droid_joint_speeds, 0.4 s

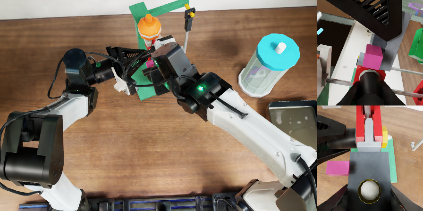R joints 38 87 74 -34 14 15, 359 -14 244, 67 24 -70, 33 -94 0, 38. L joints -8 103 50 54 62 77, 405 42 244, 35 -94 1, -22 -9 -97, 22. Camera -1 5 890, 36 0 -93, -4 -100 -1

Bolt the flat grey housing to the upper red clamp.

[0.00, 0.00, 0.00, 0.00, 0.00, 0.00, 1.00, -0.01, 0.01, 0.01, 0.01, -0.01, 0.12, 1.00]
